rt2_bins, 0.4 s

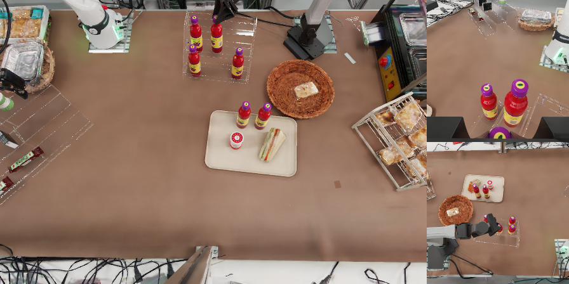R 397 -177 256, 86 -17 -49, -20 -98 -1, 25. Camera 844 473 1049, -18 -28 -94, -83 56 -1

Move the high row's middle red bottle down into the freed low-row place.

0 139 133 172 126 118 116 255
